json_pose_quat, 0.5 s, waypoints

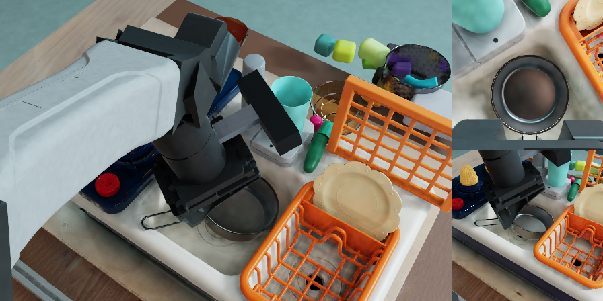R 226 50 26, 23 -14 -96, -50 -86 1, 17. Camera 17 -154 552, 48 34 -81, 58 -81 0
{"arm": {"position": [0.226, 0.050, 0.026], "rotation": [0.040, 0.957, -0.257, 0.131], "gripper": 0.017}}

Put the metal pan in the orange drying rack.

{"arm": {"position": [0.211, 0.030, 0.107], "rotation": [0.043, 0.955, -0.251, 0.150], "gripper": 0.000}}
